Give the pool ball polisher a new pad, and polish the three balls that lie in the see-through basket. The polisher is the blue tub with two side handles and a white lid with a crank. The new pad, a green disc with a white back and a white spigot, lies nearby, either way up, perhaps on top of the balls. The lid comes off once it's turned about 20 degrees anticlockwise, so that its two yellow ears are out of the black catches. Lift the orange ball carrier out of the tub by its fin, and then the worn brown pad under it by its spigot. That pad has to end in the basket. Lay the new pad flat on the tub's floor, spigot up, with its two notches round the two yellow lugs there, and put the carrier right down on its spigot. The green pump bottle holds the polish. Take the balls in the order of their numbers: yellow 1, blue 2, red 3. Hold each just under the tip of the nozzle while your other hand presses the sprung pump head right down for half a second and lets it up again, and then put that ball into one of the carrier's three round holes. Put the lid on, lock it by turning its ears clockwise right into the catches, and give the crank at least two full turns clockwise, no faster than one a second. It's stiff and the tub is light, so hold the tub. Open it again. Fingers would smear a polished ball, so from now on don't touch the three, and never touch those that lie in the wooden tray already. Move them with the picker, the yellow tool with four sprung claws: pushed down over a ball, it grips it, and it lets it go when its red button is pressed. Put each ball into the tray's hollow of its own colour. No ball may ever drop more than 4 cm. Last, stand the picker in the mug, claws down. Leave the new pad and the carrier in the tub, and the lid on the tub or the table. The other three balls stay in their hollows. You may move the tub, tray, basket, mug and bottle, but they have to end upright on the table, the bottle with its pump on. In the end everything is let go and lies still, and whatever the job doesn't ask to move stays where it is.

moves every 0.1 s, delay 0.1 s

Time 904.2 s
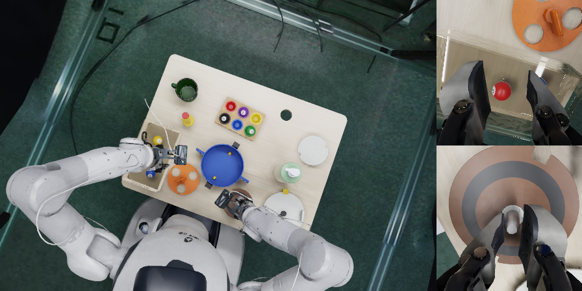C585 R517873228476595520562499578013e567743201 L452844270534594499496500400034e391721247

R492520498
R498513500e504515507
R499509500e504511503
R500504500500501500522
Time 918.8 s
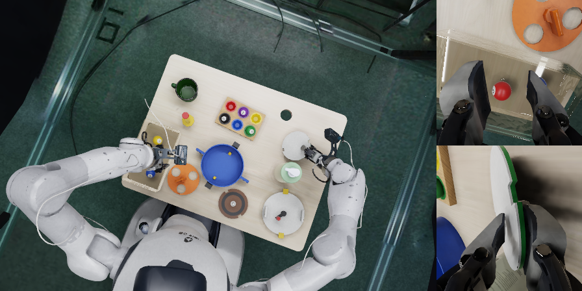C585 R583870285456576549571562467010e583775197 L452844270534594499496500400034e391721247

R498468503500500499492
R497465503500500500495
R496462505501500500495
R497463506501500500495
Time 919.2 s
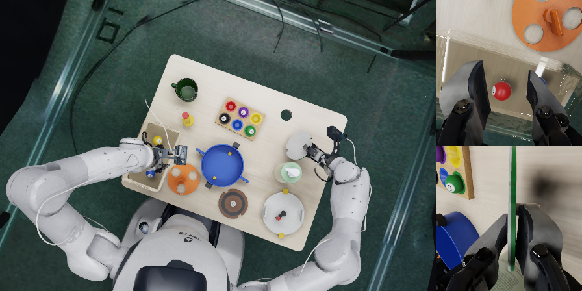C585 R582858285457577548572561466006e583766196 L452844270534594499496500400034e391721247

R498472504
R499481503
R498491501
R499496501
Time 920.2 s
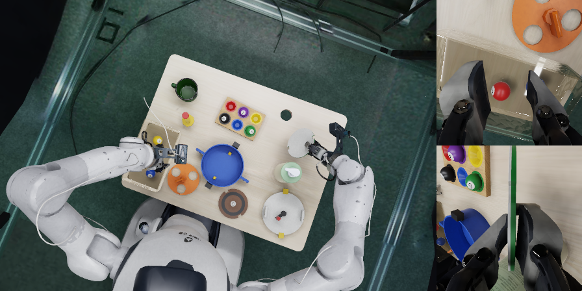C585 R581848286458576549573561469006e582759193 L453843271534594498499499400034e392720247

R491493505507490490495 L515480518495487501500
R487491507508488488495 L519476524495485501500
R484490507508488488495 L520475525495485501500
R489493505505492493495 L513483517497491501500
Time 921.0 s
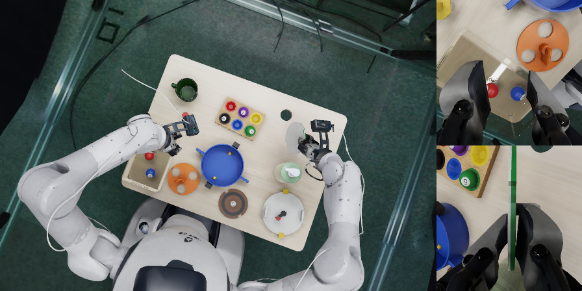C585 R573842291466577554592539502006e578750194 L464828284532595495537483409034e400718246

R475490507508487487495 L521480521493484502500
R475490506509487487495e493487498 L520482521493484502500
R474490505509487488495e494489498 L520483519493485502500
R471488507509487489495 L519484519493484502500
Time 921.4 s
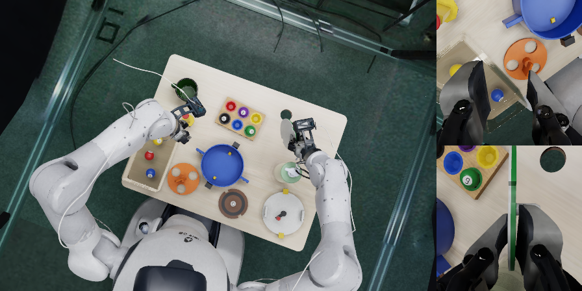C585 R565839293471577557596520522006e574744194 L472820292531595492558475422034e406719249

R469488507509487488495 L520485518492484502500
R469489506509487488495 L519487517492484502500
R468490504509487488495 L519489515492484503500
R468490504509487488495 L518489514492484503500
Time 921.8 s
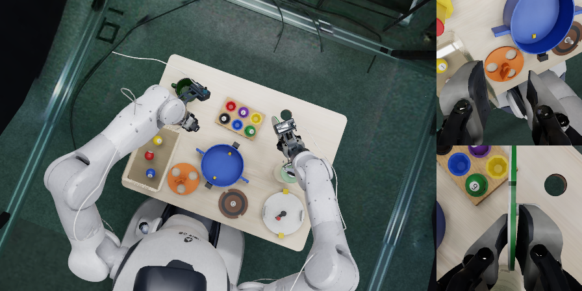C585 R555836296474574562592499540006e570740195 L479814298530595488575469442034e413723252

R467490503509486488495e491492501 L518491513492484503500
R468490502509486488495e492493500 L516493512492484503500
R467491501509486489495 L514496509493485503500e512514509
R466492501509486489495 L512497507493486502500e510514508
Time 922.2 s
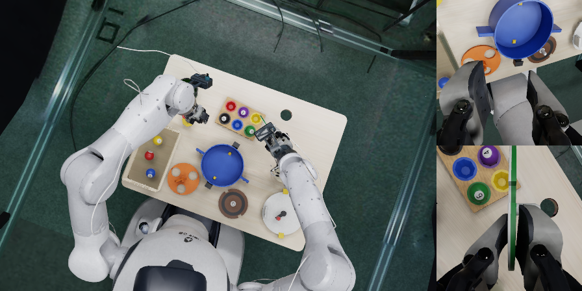C585 R544833297476571566581477554006e566736195 L485810303529594484588467465034e420727255

R467492500509487488495 L509499503494490501500
R467492499509487488495 L506501502496493502500
R466493497509486488495 L503501501498497501500
R467494497508486488495
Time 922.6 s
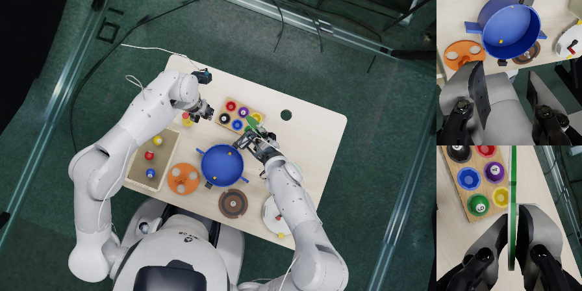C585 R533830297476566571564456563006e560732197 L488810305529594481592467480034e423730257

R467494496508486488495e487494503
R467494496509486488495e488495503
R467495495509487489495
R467495495509487488495
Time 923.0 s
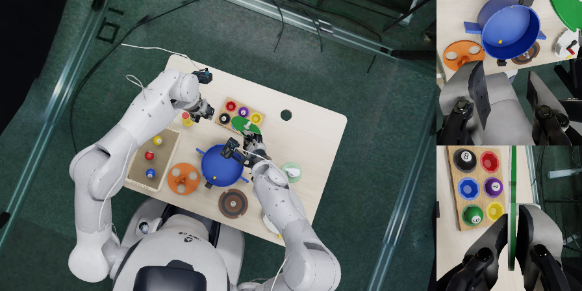C585 R522828296474562574543438566006e554729198 L488810305529594481592467480034e423731257

R468495495509486488495
R468495495508486488495
R469496495508486488495
R468495495509486488495
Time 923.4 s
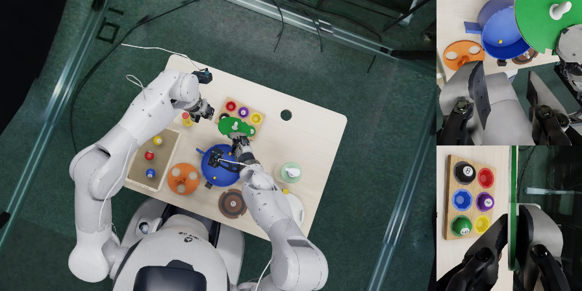C585 R512827294472558577522426564006e546727200 L488810305529594480592467480034e423731257

R470496495508487488495
R474496495507489490495e483497502
R480496497506491493495e490498501
R483497498505493494495
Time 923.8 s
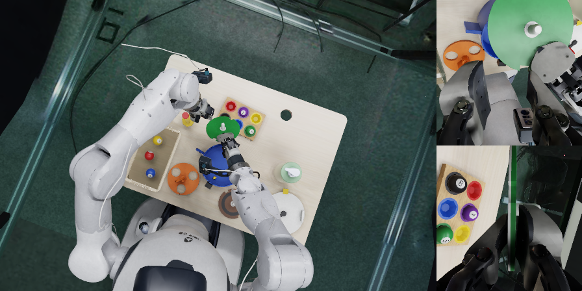C585 R501825293467553578497417556006e537725202 L488810305529594480592467480034e423731257

R484497498504494494495
R485497498503494495495
R488498499503495497495
R490498499502496498495
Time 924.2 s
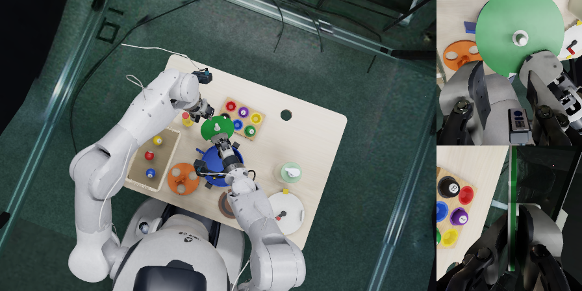C585 R497824292465552578487415550006e533724202 L488810305529594480592467480034e423731257

R492499499501497498495
R492498499502497498495
R491498499502497498495e502501501
R491498499502497497495e503501501
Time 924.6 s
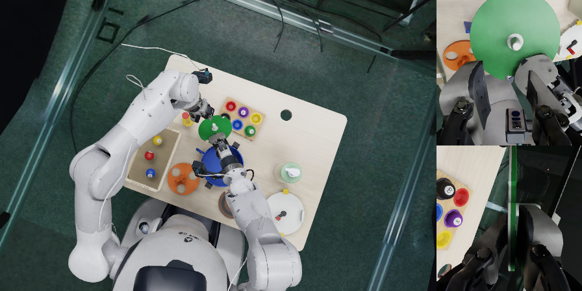C585 R495823292464551578482414548006e531724202 L488810305529594480592467480034e423731257

R491499499501497499495
R493500498
R495500499
R496500499
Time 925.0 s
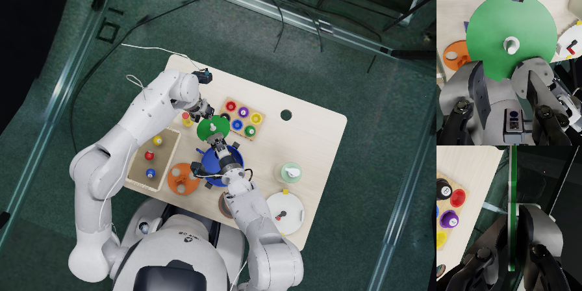C585 R494823292464551578479414546006e532724202 L488810305529594480592467480034e423731257

R496500499
R496500499
R496500499
R496500499
R497499500
R498500500
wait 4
L501504498
L503509496
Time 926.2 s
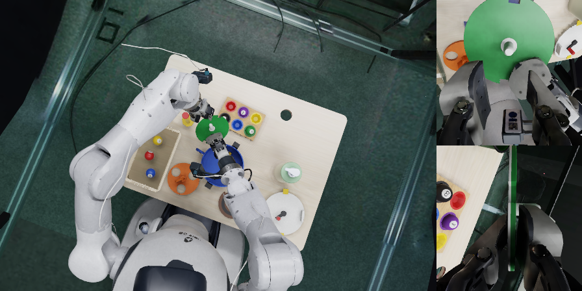C585 R493823292463550578479414546006e532725202 L488810305529594480592467480034e423731257

L505517493
L507521490
L505516491
L504513493
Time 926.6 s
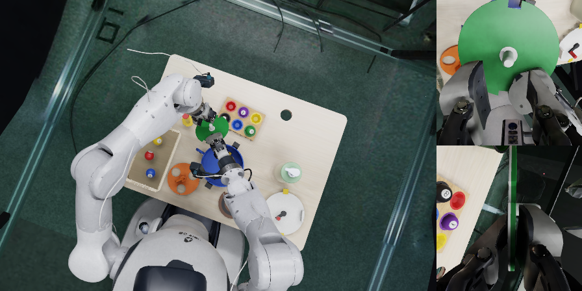C585 R493823292463550578479414546006e532725202 L490816302529594481592467480034e424732258

L504512494
L504513493
L504510494
L503508495
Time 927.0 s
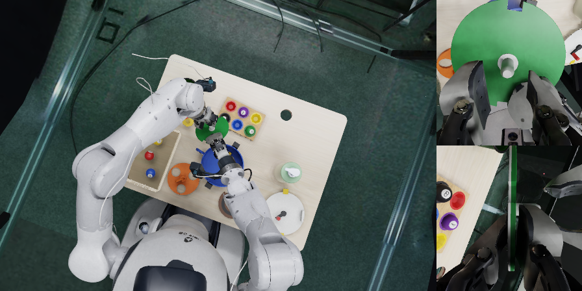C585 R493823292463550578479414546006e532725202 L491821300529594481592467480034e424733258

L502506496
L502505496
L502505497
L502505497
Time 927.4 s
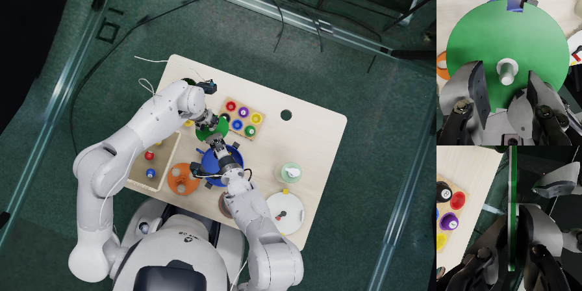C585 R493823292463550578479414546006e532725202 L492823299529594481592467480034e424733258

L502505497
L502504497
L502502497499500500466
L501501498500500500466
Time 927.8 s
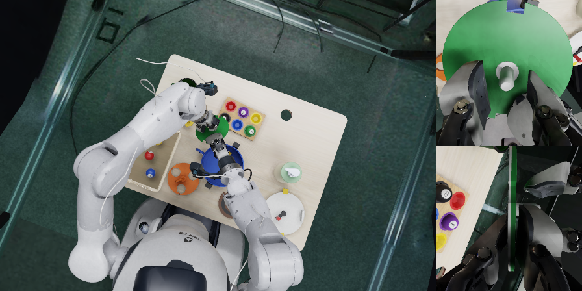C585 R493823292463550578479414546006e532725202 L492825298529594480592467480028e425734258

L501500499500500500478
L501499499500500500487
L501499500500500500487
L501499500500500500487
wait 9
R500500500500500500515
R500500500500500500515
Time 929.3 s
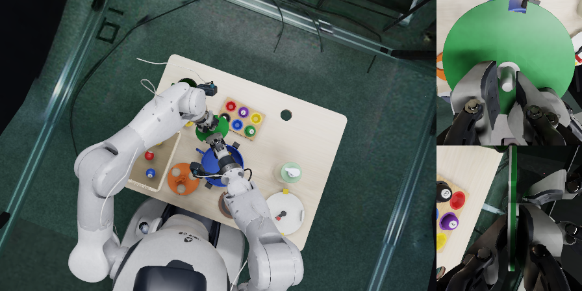C585 R493823292463550578479414546006e532725203 L492825298529594480593468481013e425734259

R500500500500500499512
hold
hold
hold
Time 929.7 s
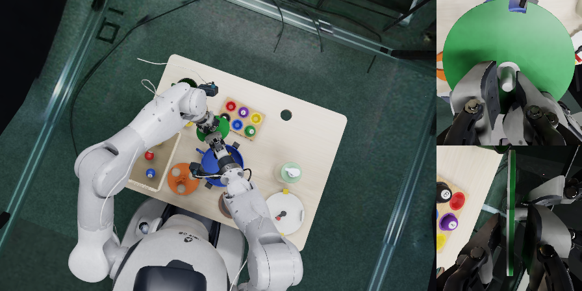C585 R492823292463551578479414546019e531724202 L493825298529594480592467480013e425734258

hold
R503498497
R504495493
R507491485
R510488480
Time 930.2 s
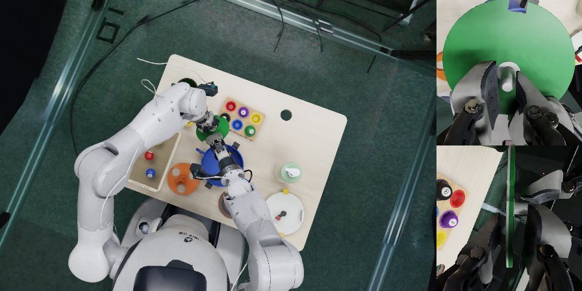C585 R493822290463551578478414546019e532723200 L493825298529594480592467480013e425734258

R512483477500500501507
R514480476500501500507
R515477477500501500508
R514475479e516486462
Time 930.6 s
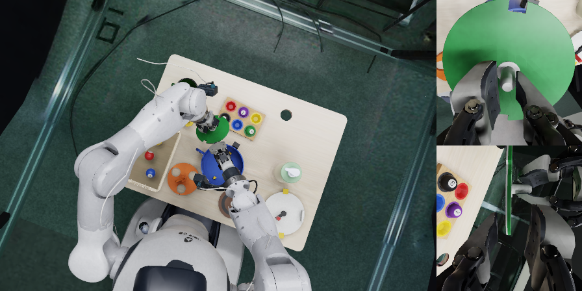C585 R497815281462551578478414546026e535717190 L493825298529594480592467480013e425734258

R511480485e514491470
R508485490
R505493494
R504498498
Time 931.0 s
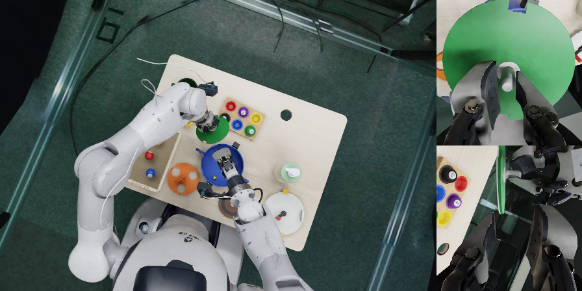C585 R500807276462550578478414545029e539714180 L493825298529594480592467480013e425734258

R503501499
R503502500
R503502500
R503501500
R502501500
R502501500
R503501500
R503501500
R502501500
R502501500
R503501500
R503501500
R502501500
R502501500
R503501500
R503501500
R502501500
R502501500
R503501500
R503501500
R502501500
R502501500
R503501500
R508498498500499500500 L498505495501501500490
R514495495500497500500 L496511489501503500490
R524490493500494500500 L493519480502504501490
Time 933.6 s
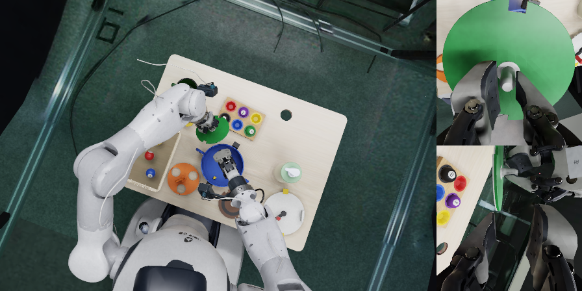C585 R500807275461550577478413545029e539713178 L492826298529594481592467480013e425733258

R529488491499493500500 L491524476504504502490
R530487495500495500500 L491521476503504502490
R529486494501495501500e520503481 L494521476504504502490
R531486492500493501500e523505480 L496524476506503502490
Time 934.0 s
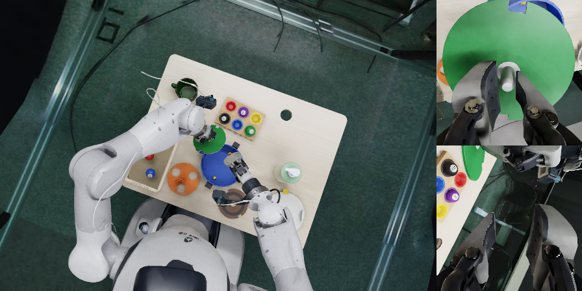C585 R509802271452551572472414542029e545713170 L489835289526595485592470473013e423731257

R532485493500493501500 L496525472506504503490
R532485494501494500500 L502524471507504503490
R531486493501494500500 L508524471509504503490e512501498
R529487493500494501500 L510523471509504503490e515504499
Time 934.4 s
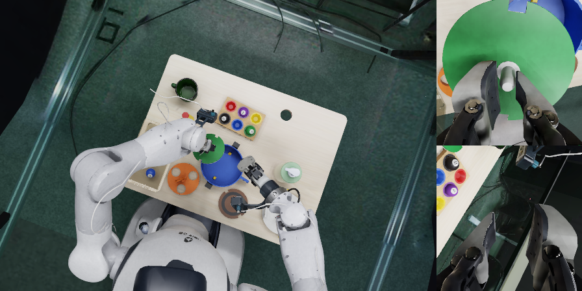C585 R518797268444551566467414539029e552715164 L489844282523597493591476467013e424729256

R523490496500496501500 L514523473509504504490
R517493498500498500500 L516521476509503504490
R512496498500498500500e509504494 L516517479509503504490
R509497499e509504495 L510512484506502503490
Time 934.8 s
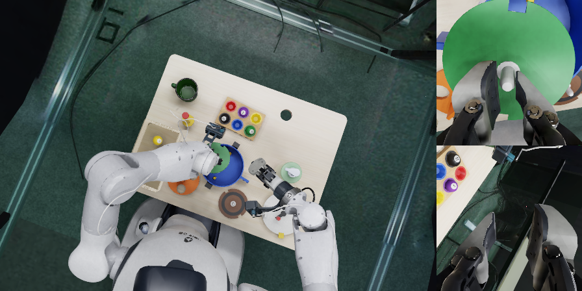C585 R526793265439551561464414536029e556716161 L495853272518598509591487461013e433731254

R506498500 L509510488505502502490
R503500499 L509509491506501502490
R503501499 L509509490505501502490
R502501499 L507507491504501502490
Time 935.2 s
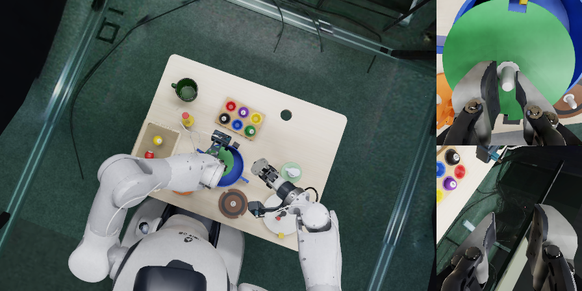C585 R528792265438550561464414535029e557717160 L498856269515597518591493459013e440733252

R502501500 L505506494503501502490
R502502500 L505504495503501501490
R502502499 L504504496e502507503
R502502499 L504504495502500501490e502508504
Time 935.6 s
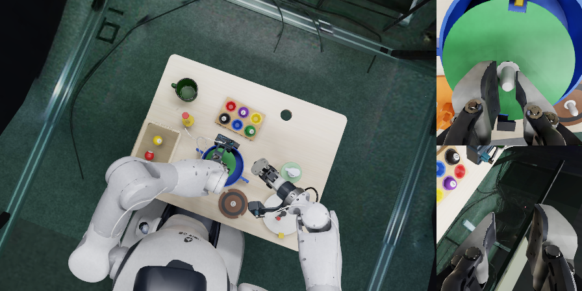C585 R528792265438550561464414535029e557717160 L500858267513597522590497457013e444735251

R502501500 L504504495503500502490
R502501500 L505504495503501501490
R502501499 L504504496502501501490
R502502499 L502502497
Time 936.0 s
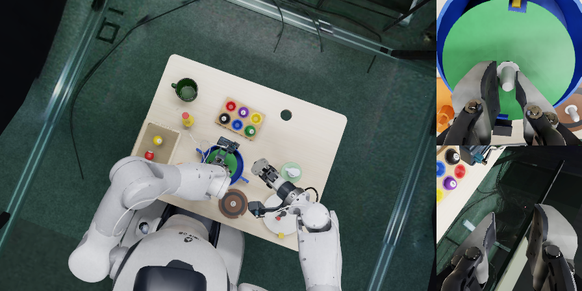C585 R528792265438550561464414535029e557717160 L501859266512596526590501457013e445737251

R502502500 L502501498e498504504
R502502500 Le497504505
R502502499
R502501499
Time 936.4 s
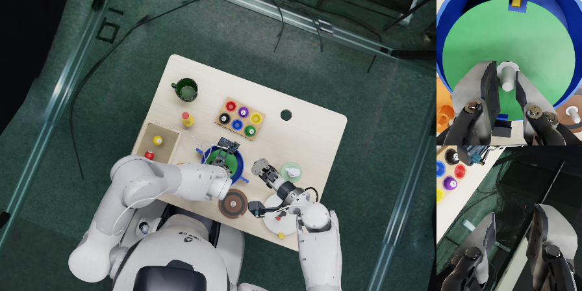C585 R528792265438550561464414535029e557717160 L501860266511596527590501457013e445738252

R502501500
R502501500
R502501499
R502501499
R502502500
R502502500
R502502499
R502501500
R502501500
R502501500
R502501499
R502501499
R501501500
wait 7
L500504500
L500509500500498500490
L500519499
L500527498500498500490
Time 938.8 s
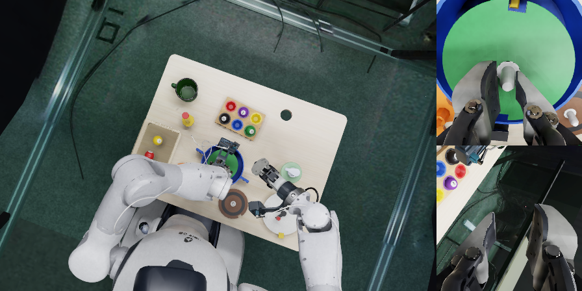C585 R528792265439550561464414536029e558717160 L502862266512596527591501458013e446740253

L499530498
L498530498e506526508
L498526499e504523506
L498522499
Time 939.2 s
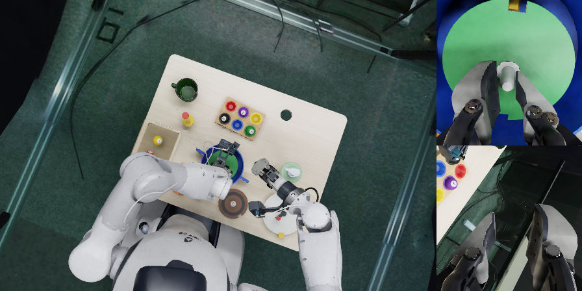C585 R528792265439550561464414536029e558717160 L502873266512595528591501460013e449748255

L499516500
L499513500
L499509499
L499506499
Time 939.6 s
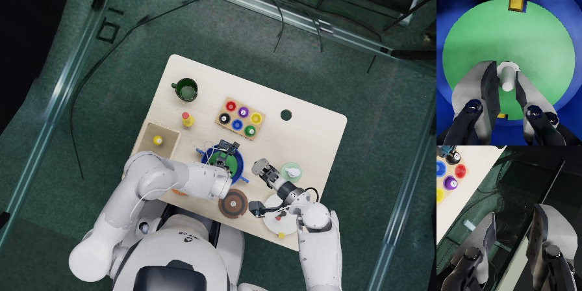C585 R528792265439550561464414536029e558717160 L502878266511596527592501460013e450753256

L500503500500500500522
L500502500500500500522
L499501500500500501518
L499501499500500501505
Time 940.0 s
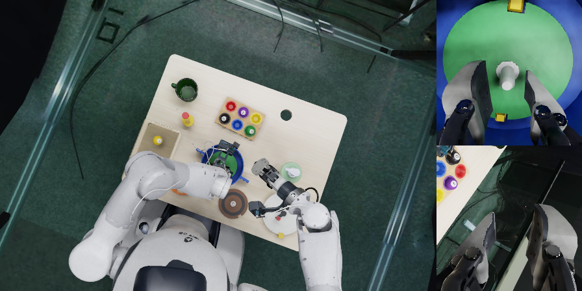C585 R528792265439550561464414536029e558717160 L502879266511596527592501460031e450755256

hold
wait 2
L499497499
L499494500
L500483500
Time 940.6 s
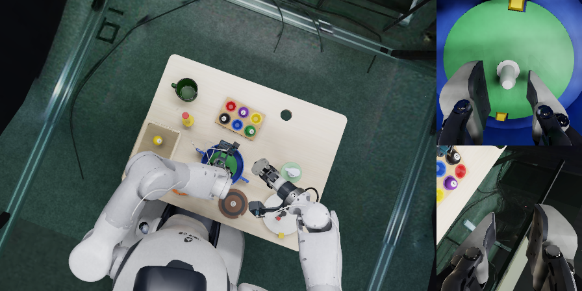C585 R528792265439550561464414536029e558717160 L502879266511596527592501460034e450754255

L500473500
L501466501
L501464501
L501471500
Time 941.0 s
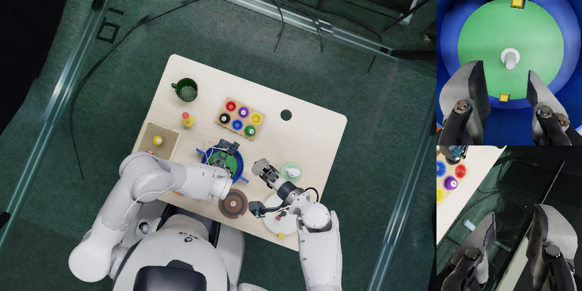C585 R528792265439550561464414536029e558717160 L502871266510596527592502460034e448747255

L501479500
L500490499
L501496500
hold
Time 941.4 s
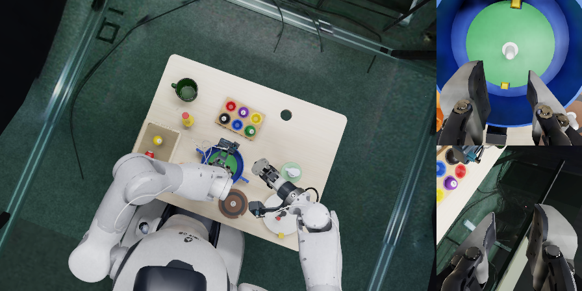C585 R528792265439550561464414536029e558717160 L502863266511596527592501460034e446741254

hold
L498497499500503499500
L497496499500505499500
L488494498500510499500
L482492497500515499500
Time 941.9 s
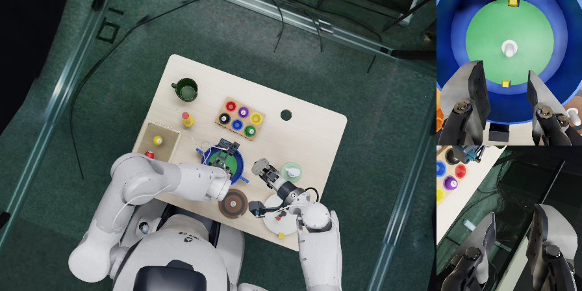C585 R528792265439550561464414536029e558717160 L502862265514595527589500454034e444739254

L471492493500517500500
L465492491500517501500
L460494489499517503500
L461495489499516503500
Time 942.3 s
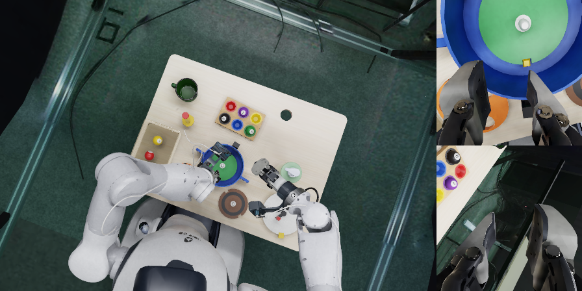C585 R528792265439550561464414536029e558717160 L491859262520595522575500434034e436732253

L472497492499510502500e483490500
L472497492499510502500e483491500
L469497489499514502500
L472498491499510503500
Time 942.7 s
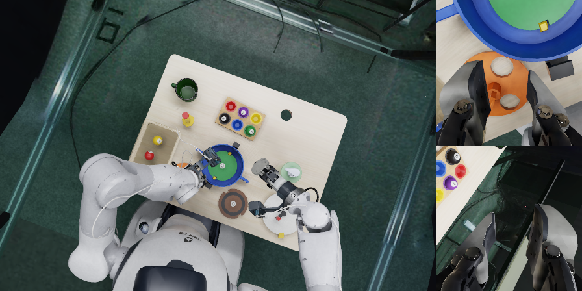C585 R528792265439550561464414536029e558717160 L480857258522596517561500421034e430727252

L474499492499509503500
L476499492499511502500
L475499492498510503500
L484499495499506502500
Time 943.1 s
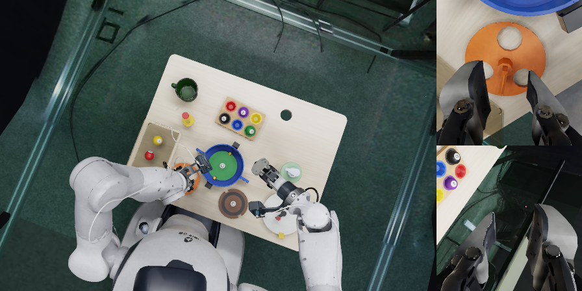C585 R528792265439550561464414536029e558717160 L470857254521597512547501412034e426723250

L487499497499505502500
L488500496499506502500
L488500497499505502500
L490501496499505502500
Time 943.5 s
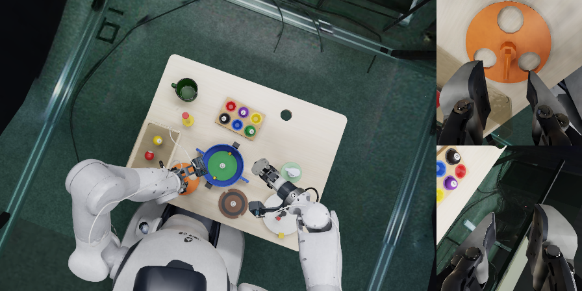C585 R528792265439550561464414536029e558717160 L465857253519598509540501408034e425722249

L492500497499504501500
L493500498500503501500e495500501
L494500499
L495501498499502501500
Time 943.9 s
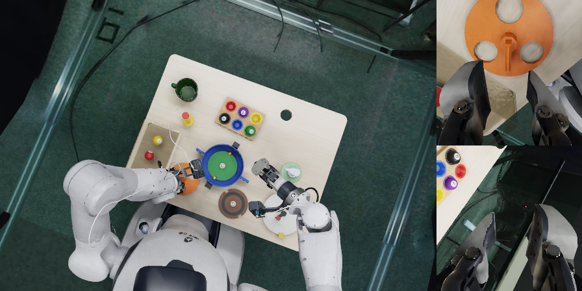C585 R528792265439550561464414536029e558717160 L463857252518598508535501406034e424721248

L495502497498504502500
L494502498499504502500
L496501499
L497500499
